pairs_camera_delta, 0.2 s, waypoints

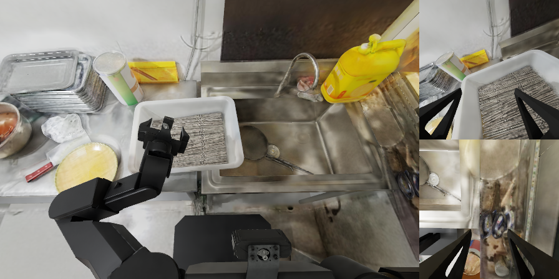R 806 97 630, -2 13 99, 100 -4 2, 65. L -140 -44 588, -1 -69 72, 94 25 25, 99. Camera 750, 1 -43 -90

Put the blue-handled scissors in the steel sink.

R: position x=+13 y=+4 z=+10 rotation rx=+0.1 ry=+0.5 rz=+0.8 grip=+1
